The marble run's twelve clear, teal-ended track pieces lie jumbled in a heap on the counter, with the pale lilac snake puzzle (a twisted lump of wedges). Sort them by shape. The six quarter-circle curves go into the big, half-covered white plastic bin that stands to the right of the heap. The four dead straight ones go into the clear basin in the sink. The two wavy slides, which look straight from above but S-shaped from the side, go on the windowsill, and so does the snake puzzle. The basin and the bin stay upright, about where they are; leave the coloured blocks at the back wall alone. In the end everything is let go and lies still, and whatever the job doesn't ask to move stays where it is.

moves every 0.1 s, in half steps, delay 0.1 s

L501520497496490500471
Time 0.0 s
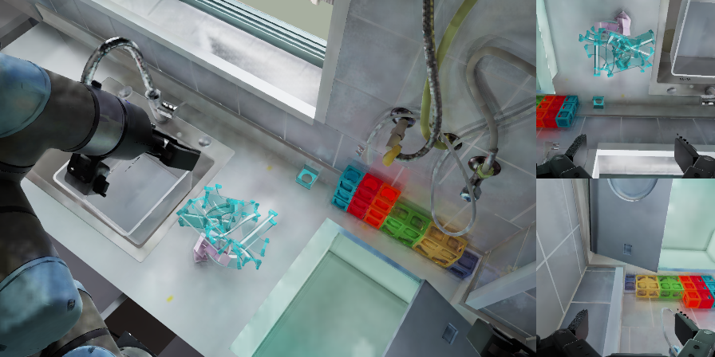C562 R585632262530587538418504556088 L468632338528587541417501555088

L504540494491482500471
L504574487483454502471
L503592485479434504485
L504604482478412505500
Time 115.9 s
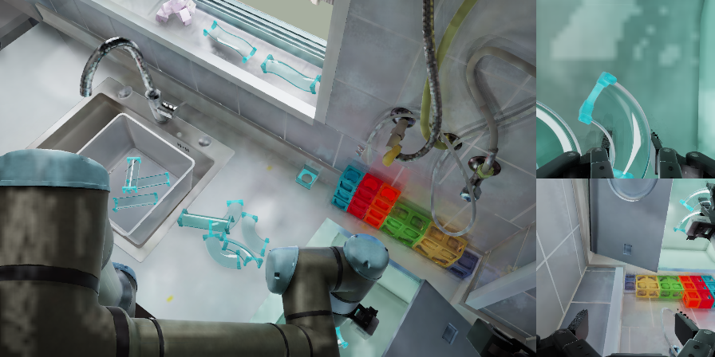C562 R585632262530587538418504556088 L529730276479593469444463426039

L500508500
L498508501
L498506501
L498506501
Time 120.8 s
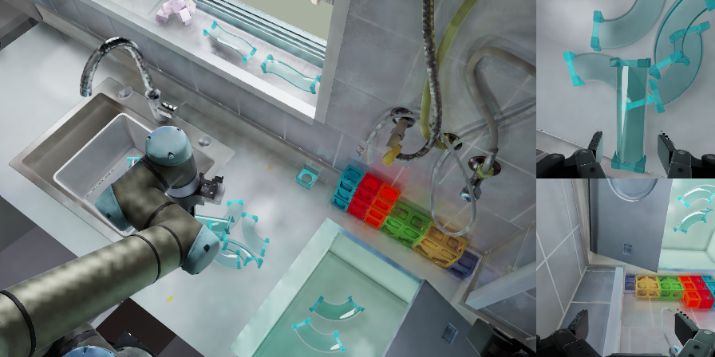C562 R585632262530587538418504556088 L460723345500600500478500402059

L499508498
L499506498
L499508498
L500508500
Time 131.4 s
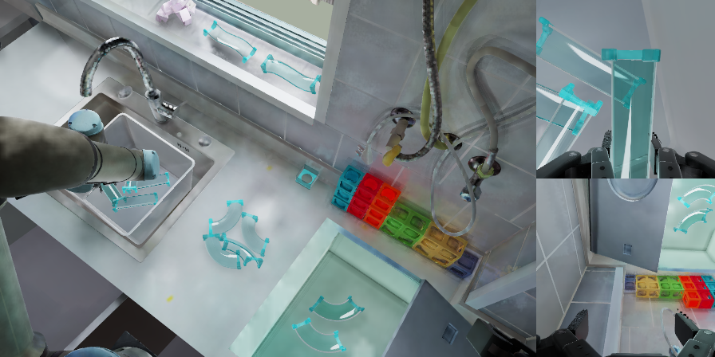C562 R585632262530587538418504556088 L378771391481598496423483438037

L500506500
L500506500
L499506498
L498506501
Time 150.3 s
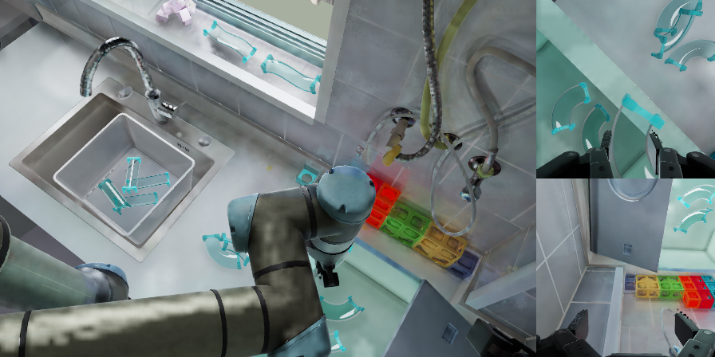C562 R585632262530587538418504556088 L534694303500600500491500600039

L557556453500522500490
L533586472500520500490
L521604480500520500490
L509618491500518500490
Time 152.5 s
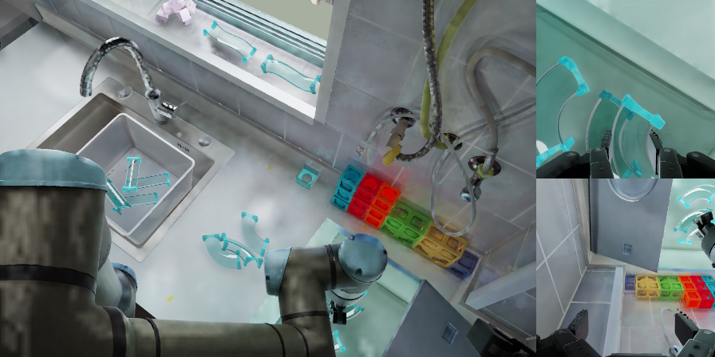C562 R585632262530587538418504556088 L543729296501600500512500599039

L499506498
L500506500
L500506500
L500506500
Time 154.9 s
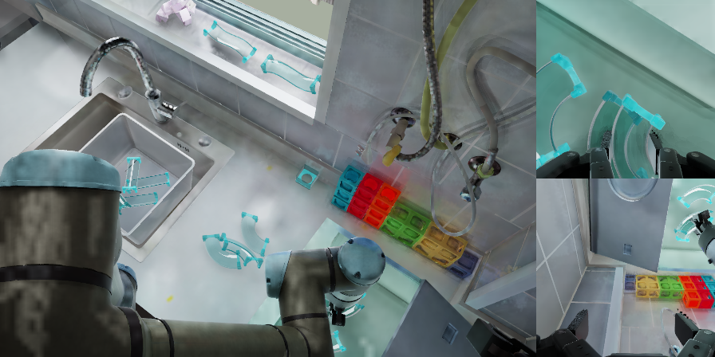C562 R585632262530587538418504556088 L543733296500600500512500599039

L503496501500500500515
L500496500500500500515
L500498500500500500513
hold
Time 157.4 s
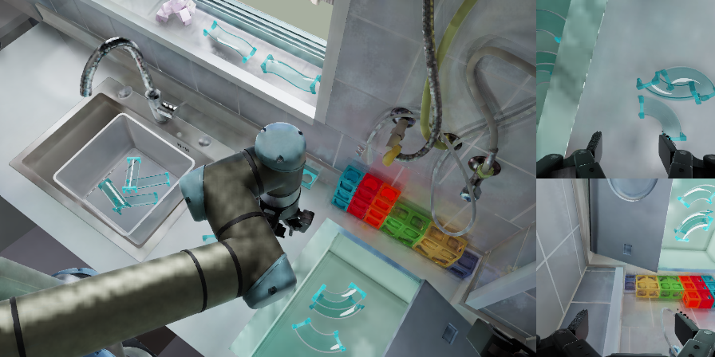C562 R585632262530587538418504556088 L507701332501600500403500526060

L428598548500434500500
L437604539500446500500
L442598536500454500500
L463578521498476501500
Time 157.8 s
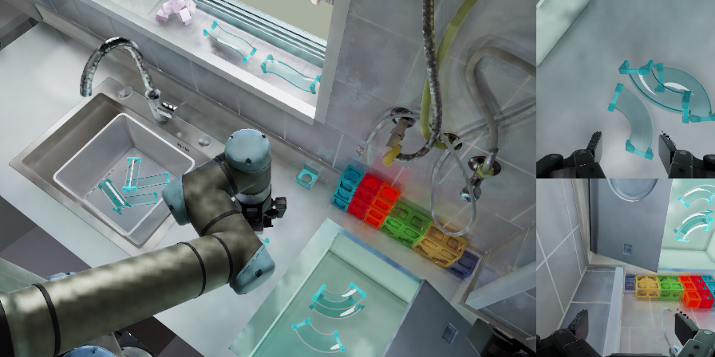C562 R585632262530587538418504556088 L495719339501600500400501490060

L480558513498488501500
L495528503
L496512502
L497502499
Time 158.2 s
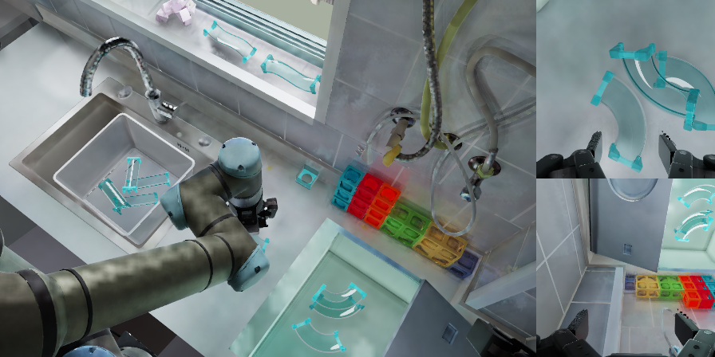C562 R585632262530587538418504556088 L493726341500600500401500485060

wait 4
L498502501500500500492
L500504500500500500492
L500506500500500500492
L499506498
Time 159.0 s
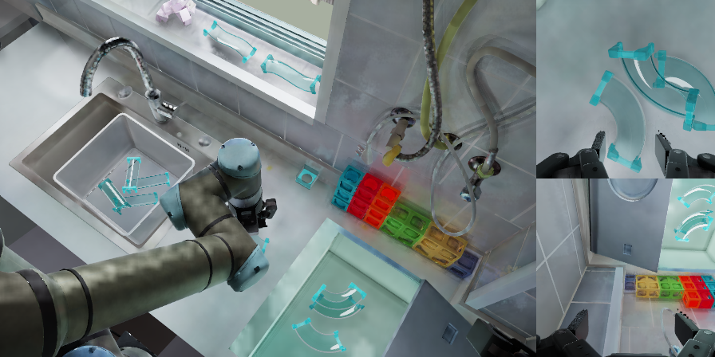C562 R585632262530587538418504556088 L493727341500600500401500485052

L500506500
L500506500
L500508500
L500506500
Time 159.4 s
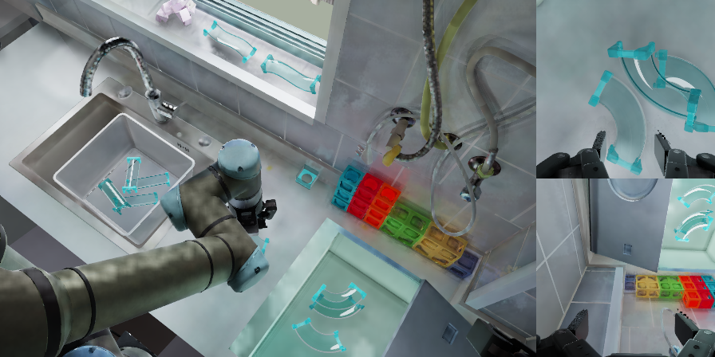C562 R585632262530587538418504556088 L493728341500600500401500485052

L499506498
L500504500
L499506498
L500506500
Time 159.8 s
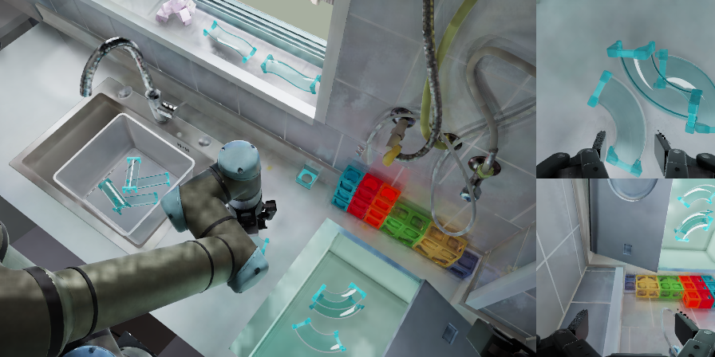C562 R585632262530587538418504556088 L493729341500600500401500485052

L500506500
L500506500
L500508500
L499506498
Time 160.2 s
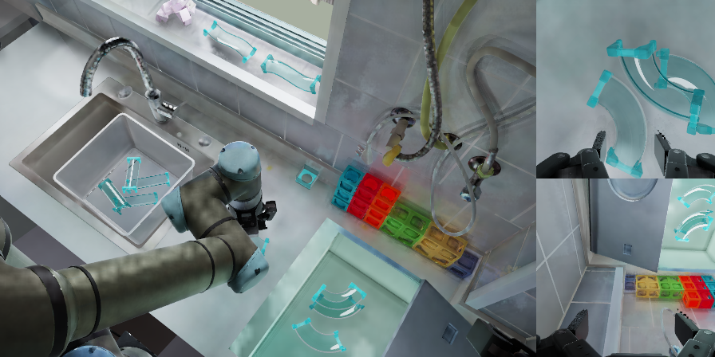C562 R585632262530587538418504556088 L493729341500600500401500485052

L500506500
L500504500
L500506500
L500506500
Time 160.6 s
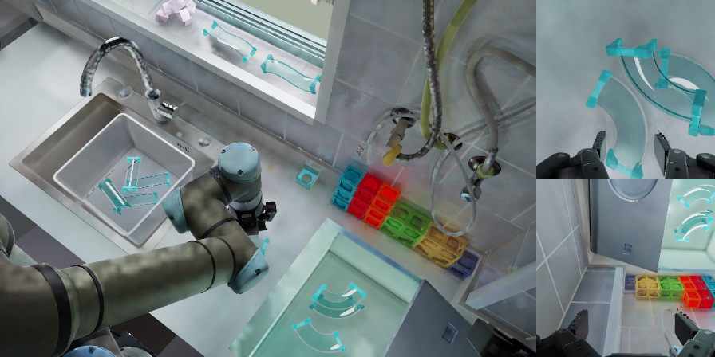C562 R585632262530587538418504556088 L493730341500600500401500485052

L500508500
L500506500
L499506498
L499504498
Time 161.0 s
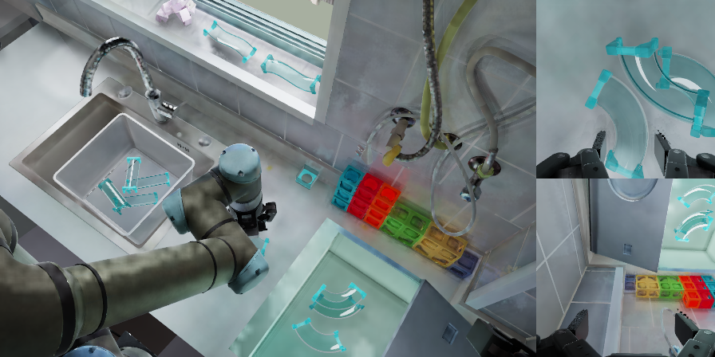C562 R585632262530587538418504556088 L493731341500600500401500485052

L500506500
L500506500
L500508500
L499506498
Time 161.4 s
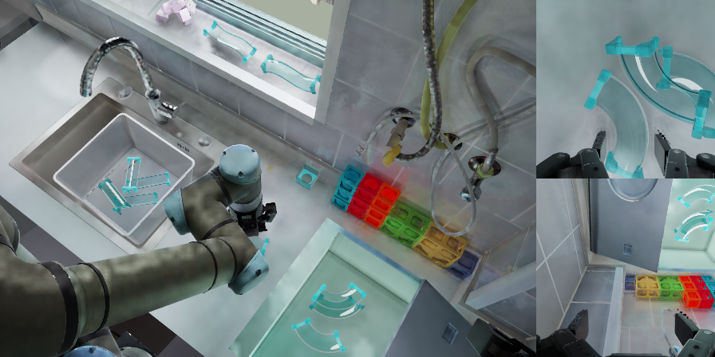C562 R585632262530587538418504556088 L493732341500600500401500485052

L500506500
L500506500
L500508500
L500506500
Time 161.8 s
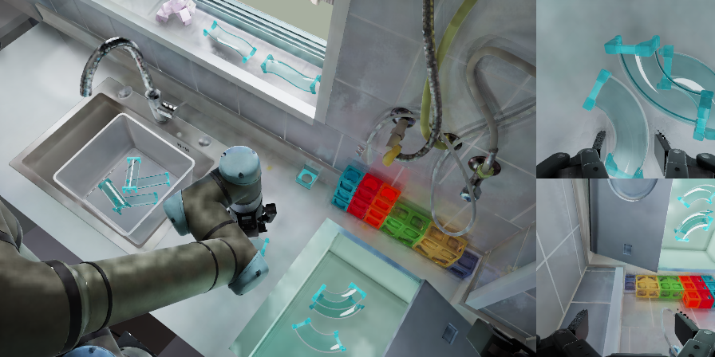C562 R585632262530587538418504556088 L493733341500600500401500485052

L499506498
L500504500
L500506500
L500506500
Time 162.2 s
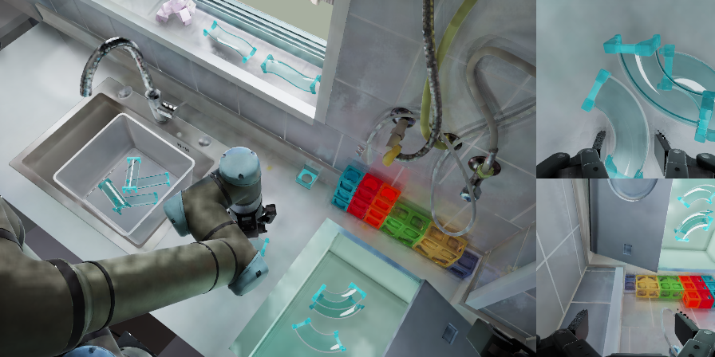C562 R585632262530587538418504556088 L492734341500600500401500485052

L502506499
L499506498
L500508500
L500506500
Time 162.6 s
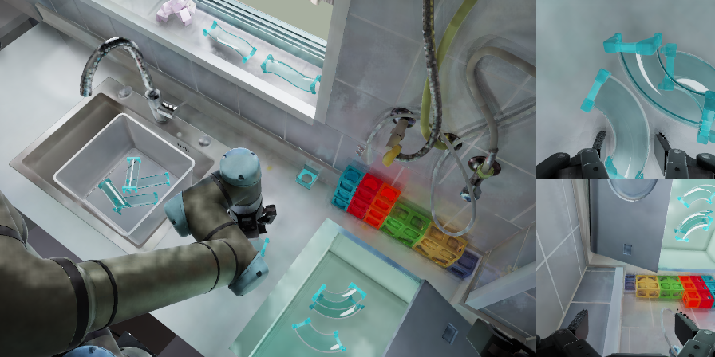C562 R585632262530587538418504556088 L492735341500600500401500485052

hold
hold
hold
hold
L500500500500500500460
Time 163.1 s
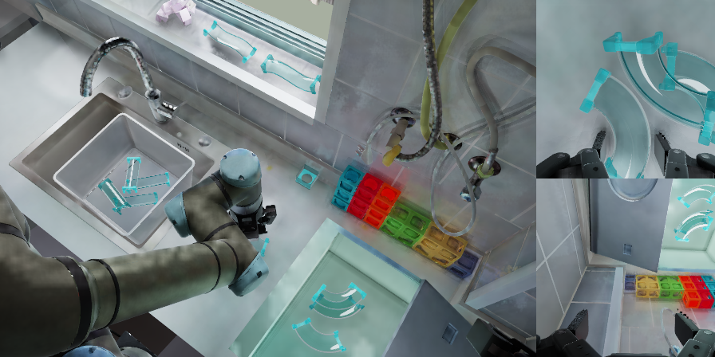C562 R585632262530587538418504556088 L493735341500600500401500485052

L500500500500500500460
L500500500500500500460
L500500500500500500461
L500498500500500500461
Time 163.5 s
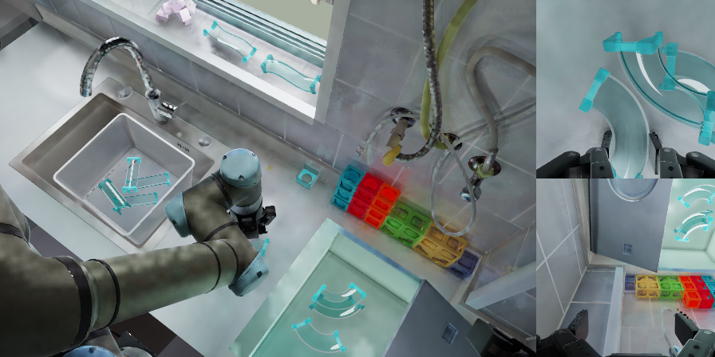C562 R585632262530587538418504556088 L493735341500600500401500485039

L500498500500500500461
L500486500
L500476500
L503458501
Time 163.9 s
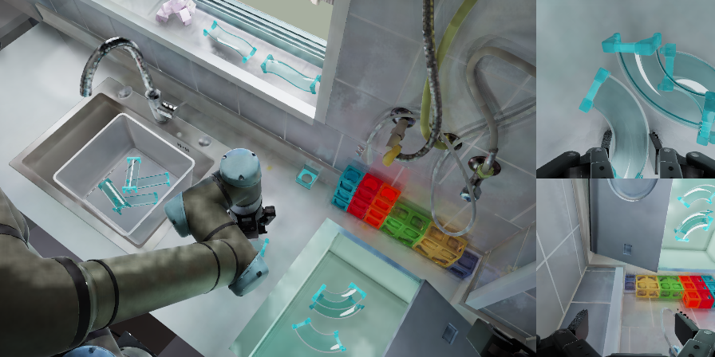C562 R585632262530587538418504556088 L492734341500600499401500485039

L503452501
L503432501
L500420500
L501426502
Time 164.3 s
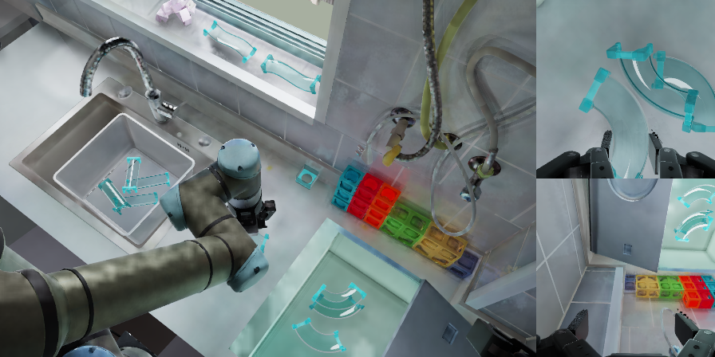C562 R585632262530587538418504556088 L492723341500600499401500485039

L503446501
L503474501
L501486502
hold
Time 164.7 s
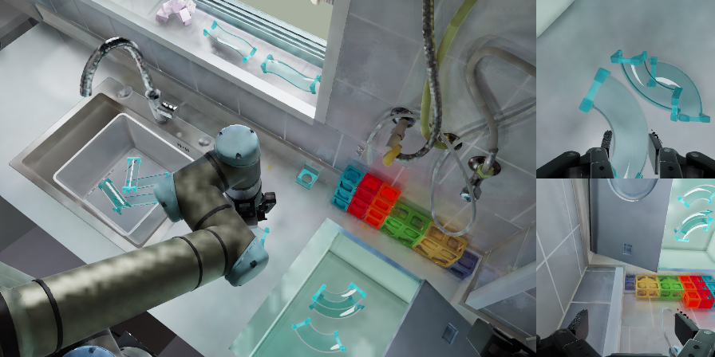C562 R585632262530587538418504556088 L492716341500600499401500485039

hold
hold
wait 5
L510482493
L520464486
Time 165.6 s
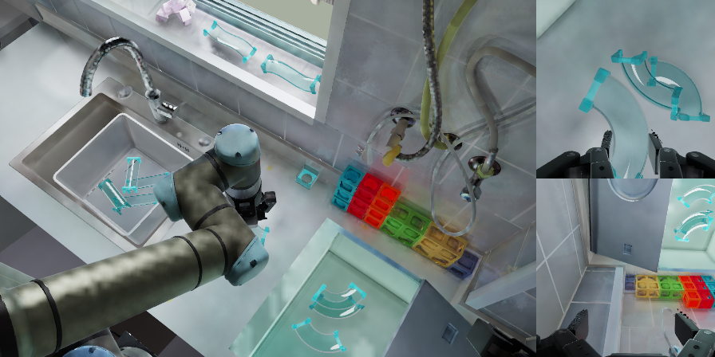C562 R585632262530587538418504556088 L492715341500600500401500485039

L541430470
L554412461
L570406448
L575418444
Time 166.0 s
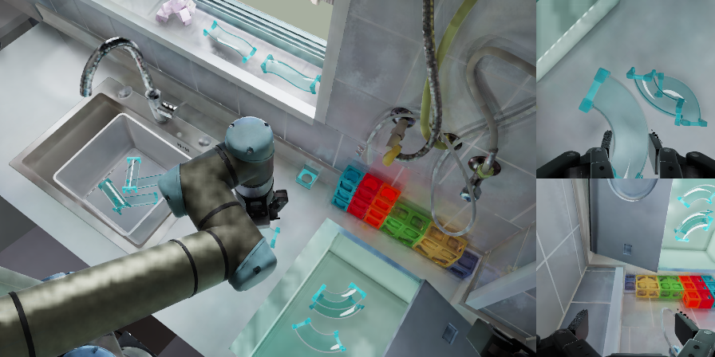C562 R585632262530587538418504556088 L501701334500600500401500485039

L580438437
L582452436
L589474428
L595488422
